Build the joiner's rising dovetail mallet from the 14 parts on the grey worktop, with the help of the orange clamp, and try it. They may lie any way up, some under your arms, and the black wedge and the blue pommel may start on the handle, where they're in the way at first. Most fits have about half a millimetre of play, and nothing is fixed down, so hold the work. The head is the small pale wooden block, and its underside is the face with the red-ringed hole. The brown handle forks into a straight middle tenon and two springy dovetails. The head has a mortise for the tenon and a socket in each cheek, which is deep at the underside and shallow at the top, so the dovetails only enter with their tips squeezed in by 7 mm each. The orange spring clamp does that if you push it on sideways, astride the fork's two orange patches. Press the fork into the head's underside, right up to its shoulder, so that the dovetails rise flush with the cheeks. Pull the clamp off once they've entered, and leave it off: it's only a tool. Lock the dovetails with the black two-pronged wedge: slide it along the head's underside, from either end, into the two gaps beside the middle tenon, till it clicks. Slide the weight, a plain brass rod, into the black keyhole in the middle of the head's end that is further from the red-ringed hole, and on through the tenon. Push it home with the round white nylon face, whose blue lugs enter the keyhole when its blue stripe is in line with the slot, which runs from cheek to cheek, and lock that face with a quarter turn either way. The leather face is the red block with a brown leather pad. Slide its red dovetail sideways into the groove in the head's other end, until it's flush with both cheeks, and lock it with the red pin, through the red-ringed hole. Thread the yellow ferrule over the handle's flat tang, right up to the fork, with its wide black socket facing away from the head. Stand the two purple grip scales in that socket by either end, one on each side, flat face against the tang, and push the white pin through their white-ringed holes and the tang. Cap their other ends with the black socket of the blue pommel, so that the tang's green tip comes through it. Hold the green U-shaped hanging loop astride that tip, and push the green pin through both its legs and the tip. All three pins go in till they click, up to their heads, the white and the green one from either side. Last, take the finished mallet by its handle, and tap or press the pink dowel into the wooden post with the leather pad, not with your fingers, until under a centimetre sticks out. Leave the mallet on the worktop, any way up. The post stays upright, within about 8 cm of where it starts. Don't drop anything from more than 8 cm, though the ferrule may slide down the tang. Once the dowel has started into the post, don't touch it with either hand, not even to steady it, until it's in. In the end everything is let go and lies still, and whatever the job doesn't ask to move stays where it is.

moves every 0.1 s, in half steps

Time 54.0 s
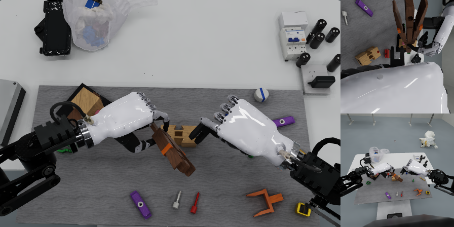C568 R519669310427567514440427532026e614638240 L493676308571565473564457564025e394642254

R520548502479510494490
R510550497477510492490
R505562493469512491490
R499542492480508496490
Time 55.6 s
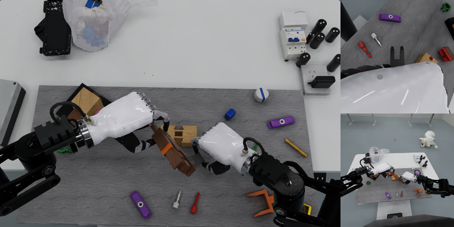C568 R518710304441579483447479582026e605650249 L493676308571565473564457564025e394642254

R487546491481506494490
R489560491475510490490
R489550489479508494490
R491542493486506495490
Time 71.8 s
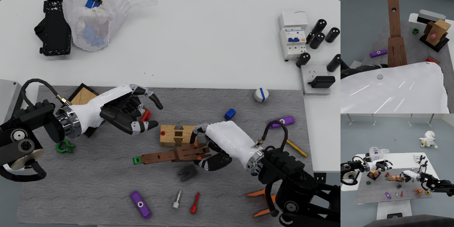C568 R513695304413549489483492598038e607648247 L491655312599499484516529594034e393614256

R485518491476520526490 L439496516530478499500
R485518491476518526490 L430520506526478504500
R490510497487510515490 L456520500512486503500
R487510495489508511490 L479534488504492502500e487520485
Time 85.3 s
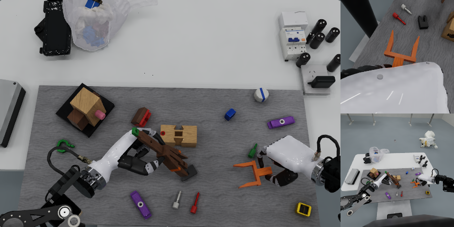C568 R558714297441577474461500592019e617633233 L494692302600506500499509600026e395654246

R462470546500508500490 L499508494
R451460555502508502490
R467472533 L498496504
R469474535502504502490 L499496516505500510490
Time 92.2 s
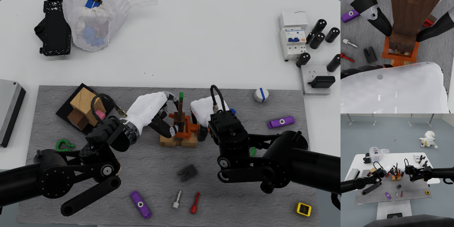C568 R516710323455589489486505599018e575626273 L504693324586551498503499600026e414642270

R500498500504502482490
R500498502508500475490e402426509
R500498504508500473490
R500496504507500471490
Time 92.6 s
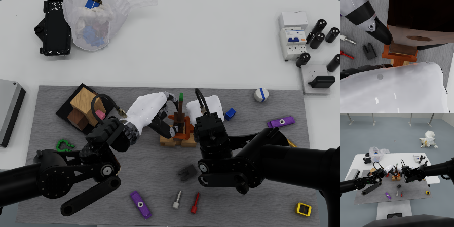C568 R516710323470595493489504599018e558614274 L504694324586552498503499600026e414642270

R500498502508500473490e400462485
R502498502508500473490
R502498502506500473490
R500500500502500484490
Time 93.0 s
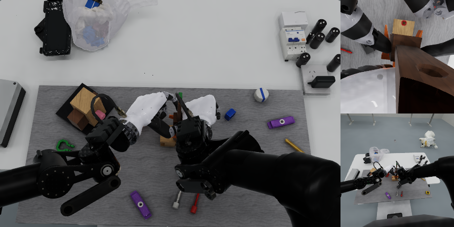C568 R517710323486599497491501600018e542609271 L503694324586552498503499600026e414642270

R496502500501498494490
R496502498
R498502498
R498502498
R498502498
R498502498
R498502498
R498502498
R498502498
R498502498
R498502498
R498502498
R508502497
R518502496
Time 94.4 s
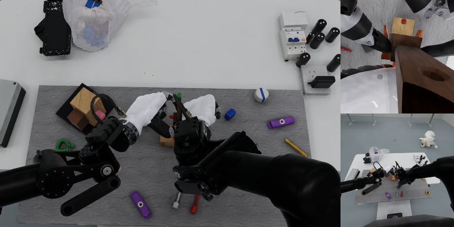C568 R517709323488599498490501600018e541609271 L504694324586552498503499600026e414642270

R526502498
R532502499 L496500502
R534500501 L492502505
R534498503e502486496 L490506505
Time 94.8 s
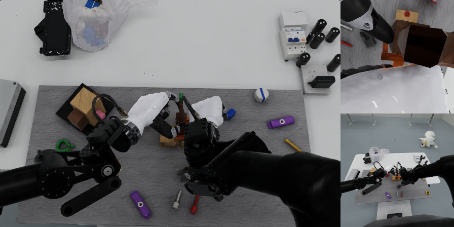C568 R522710323487599497490502599018e543608271 L505693324586550497504499600026e414642270

R532498503e499486494 L490506505
R528496503 L492506503
R520498502 L496504500
R520498502
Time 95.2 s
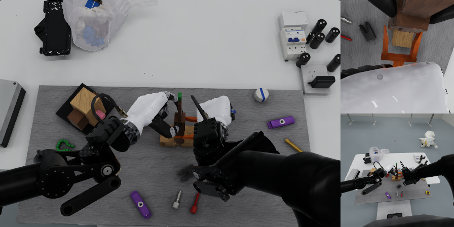C568 R526710323488599497490502599018e544606271 L504693324586551498503499600026e414642270

R520498502
R520498502
R518496502
R512496503
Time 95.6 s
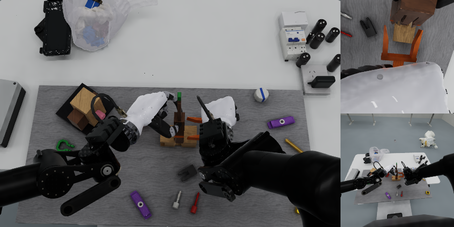C568 R528710322488599497490502599018e545606271 L504693324586551498503499600026e414642270

R507498505e494496497
R504498504
R504496504
R504496504
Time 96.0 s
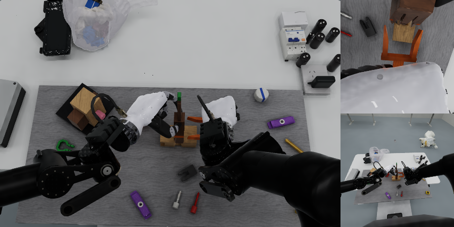C568 R529710323488599497490502599018e544605270 L504693324586551498503499600026e414642270

R504498504
R504498504
R504498502
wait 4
R525506492498492500490
R553510483496482502490
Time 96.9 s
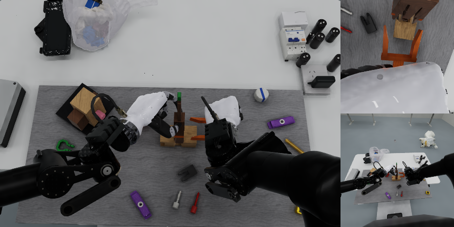C568 R531710323488599497487502599018e546605270 L504693324586551498503499600026e414642270

R568514476494480503490
R570514473496480500490
R570516473498480500490
R546512482498488500490e544502502
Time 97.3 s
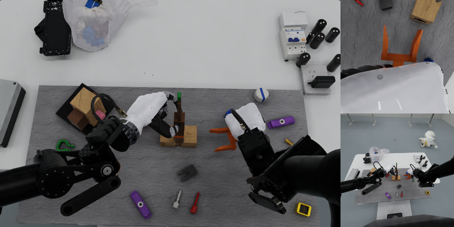C568 R544712318487599493472503596018e555602271 L504693324586551498503499600026e414642270

R546512478498488498490e544504502
R552514473502484498490
R569520467502484498490
R544514476500488498490
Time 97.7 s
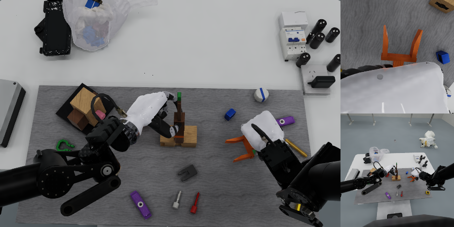C568 R556715313490599493461502592017e564604271 L504693324586551498503499600026e414642270

R546514476502490496490e544514500
R552518473508484495490e556520499
R569524463508488497490
R544516474502492498490
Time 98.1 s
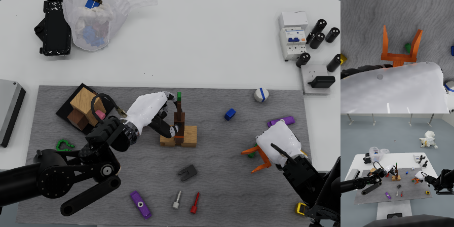C568 R566718308493600497452499588017e573608271 L504693324586551498503499600026e414642270

R544518474504492496490
R550522471510486495490e560534492
R559528466505490493490e571536485
R550530473506494495490
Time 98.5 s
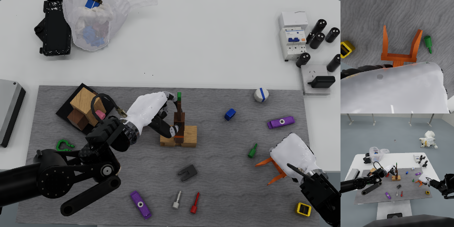C568 R575722304497600501445497583017e581612269 L504693324586551498503499600026e414642270

R537530483506494495490
R527526483504496496490e600532449
R511524493e597532447
R512520503504506502490
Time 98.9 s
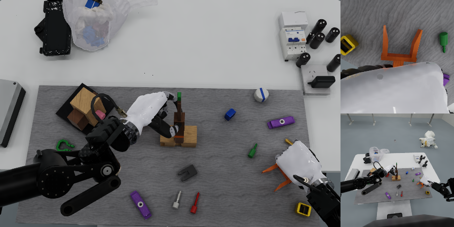C568 R580727301499600504442496581017e596619262 L504693324586551498503499600026e414642270

R500524500
R500514498
R500510500
R498512502e526518479
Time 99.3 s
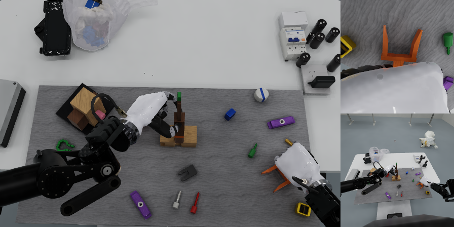C568 R580730301499600504442496581017e598623261 L504693324586551498503499600026e414642270

R498516500e530522475
R504516500
R500516500
R496510500e516516482
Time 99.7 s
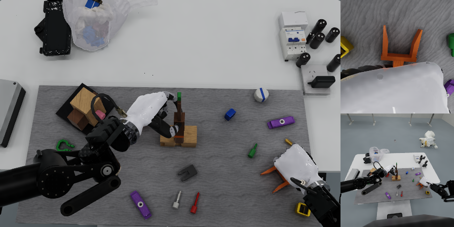C568 R580733301499600504442496581017e601626259 L504693324586551498503499600026e414642270

R496504500500500502518e518510482
R502502500500502502518
R500500500500500500514
R498500500
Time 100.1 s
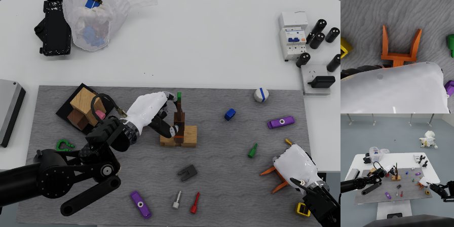C568 R580734301499600504442496581026e603627257 L504693324586551498503499600026e414642270

hold
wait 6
R500472500
R500444500
R504428502498500502500
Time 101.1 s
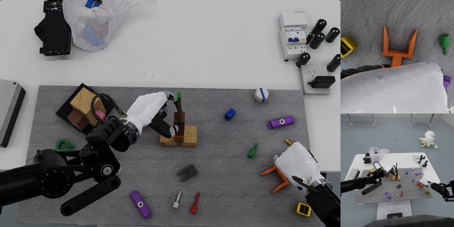C568 R579727301498600503441496581026e605622254 L504693324586551498503499600026e414642270

R506428501496502504500e540450436
R509454505492506517500e537472440
R509480509484508528500
R513498511481508528500
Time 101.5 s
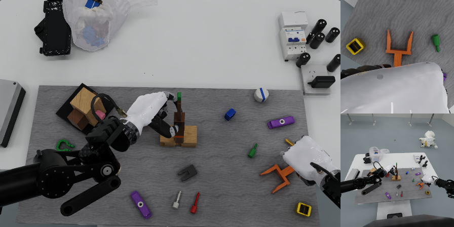C568 R580720300484599493444497583026e610616245 L504693324586551498503499600026e414642270

R511504513483508530500
R511510509483506530500
R513514507481506528500
R511514507480506526500
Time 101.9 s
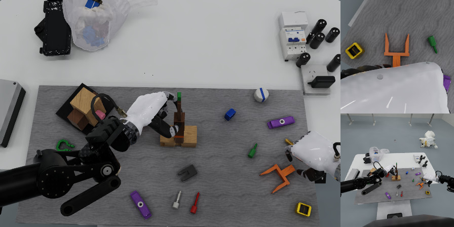C568 R581722302462591481449497586026e610619246 L504693324586551498503499600026e414642270

R509516507482506526500
R508512503488504517500
R508512501488504517500
R506512503484504524500
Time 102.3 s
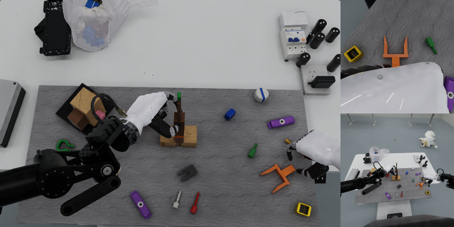C568 R582724303447580473452499588026e610624248 L504693324586551498503499600026e414642270

R508512501488502517500
R506508499496502504500
hold
hold
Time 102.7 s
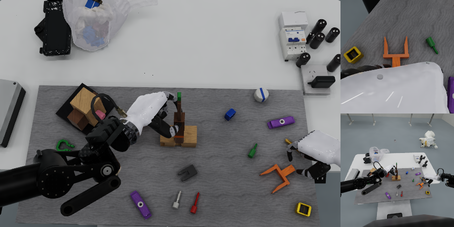C568 R582725303443577470453500588026e609627250 L504693324586551498503499600026e414642270

hold
hold
R498514498
R493528495
R491532491
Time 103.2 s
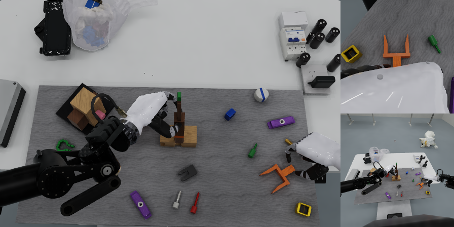C568 R582728302444577471453499588026e608629250 L504693324586551498503499600026e414642270

R494518497
R494514499
R494514499
R494516497
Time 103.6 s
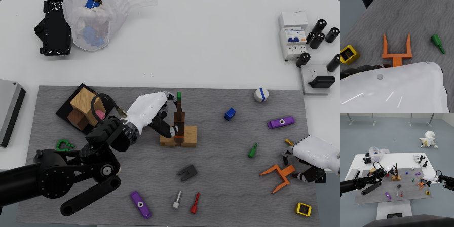C568 R581731301444577471453499588026e608631251 L504693324586551498503499600026e414642270

R496516498e502518496
R496510498e503516494
R498510498
R498510498
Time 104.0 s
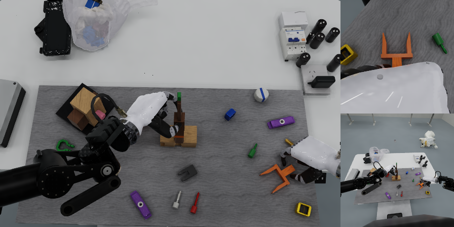C568 R580734301444577471453499588027e608634250 L504693324586551498503499600026e414642270

R498510498500498500471
R498504500500498500471
R498502500500500500487
R498502500500500500487
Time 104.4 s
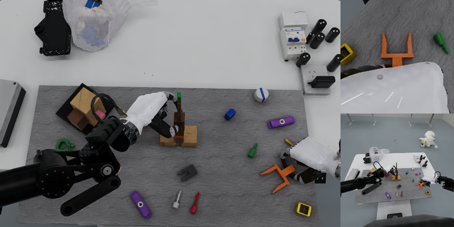C568 R580734301444577470453499588017e608634251 L504693324586551498503499600026e414642270

R498502500498500500487
hold
hold
hold
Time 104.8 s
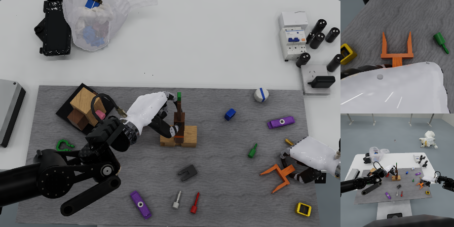C568 R580734301444577470453500588017e608634251 L504693324586551498503499600026e414642270

hold
R498474500 L509500509502494500490
R498446500 L516498517504488502490
R487436515502506502490 L523498514504488502490
R473442529502510502490 L523496512504492502490
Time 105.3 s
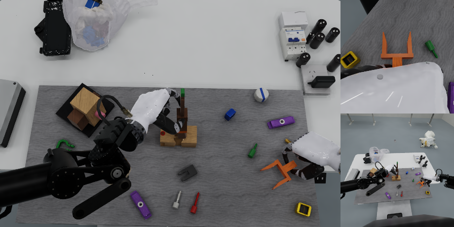C568 R578725303443577471455500589017e609627249 L506693327585552506495497600026e418642271

R465448531500510502490 L521498512502492502490e530488515
R461454538500512502490 L517496512502492502490e530486515
R454458540500512502490 L519490514506492499490
R450460541500512500490 L519494514504492500490
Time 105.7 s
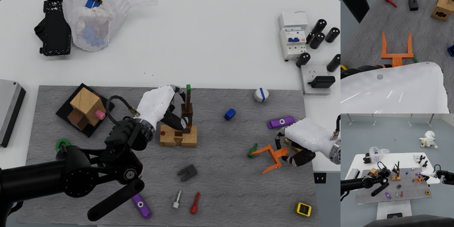C568 R570716310440577476463500593017e609622249 L509693330584553512489495599026e423641274

R466476525502506500490e498496500 L514500505
R466476525502506502490e498500502 L508496501
R461472532498514500490
R446462541500514500490 Le505486506
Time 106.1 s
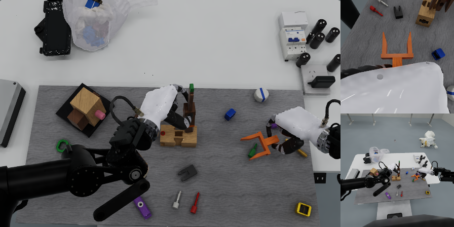C568 R563711317439577482471500596017e607621251 L510693330584553513488495599026e425641274

R462476526 Le505484506
R464478523500506502490 L502490504
R459474532500512500490
R444464541502512500490
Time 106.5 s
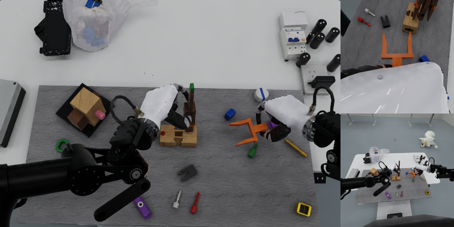C568 R555706323437577487479499598017e604619254 L510692330584553513488494599026e426639275

R464478523
R462480522500506500490
R455478530498512500490
R443472533500508500490
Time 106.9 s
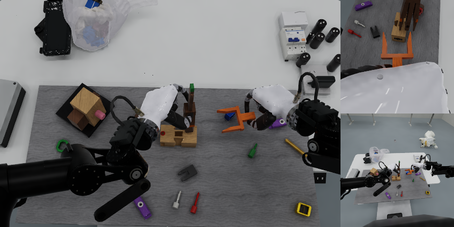C568 R547701329437577491486500599017e600618259 L510693330584553513488494599026e426639275

R468482521
R471492515500504500490 Le505488506
R471498515500508500490 Le507486505
R465496513e483512516 L502494504
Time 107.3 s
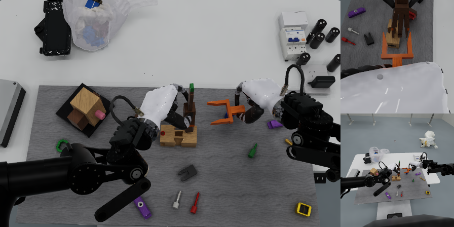C568 R541700332437577494490500599017e596618262 L510692330584553513488494599026e426637276

R475496510500502500490e489512511
R482506504
R486512499
R488512499
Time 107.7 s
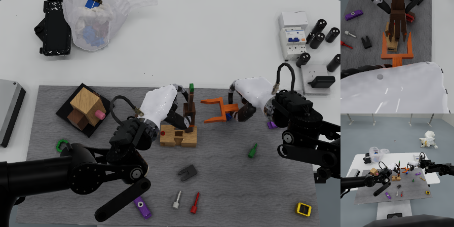C568 R537701333437577494490500600017e594620264 L510693330584553513488495599026e426637276

R490508499
R490508499
R490508499
R492508499
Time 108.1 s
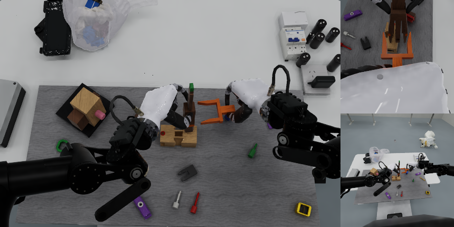C568 R536702333437577494490500600017e593621265 L510693330584553513488494599026e426637276

R494506501
R496502500 Le504490504
Le504490504
L502494502
